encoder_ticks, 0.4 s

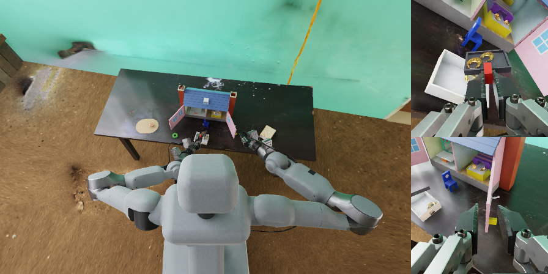R joints 33 -5 -87 135 81 -11 16, 455 -201 191, 78 38 -50, 44 -90 0, 23. L joints 24 -38 53 -121 -92 -25 -37, 483 29 73, 81 -43 -40, -10 -78 62, 8. Camera -142 7 1274, 47 -1 -88, 0 -100 1
2420,1990,1056,3586,2970,1920,2230,23,2319,1611,2647,676,1003,1766,1627,8

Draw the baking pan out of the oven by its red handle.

2420,1990,1056,3586,2970,1920,2230,24,2336,1615,2642,664,972,1752,1654,0
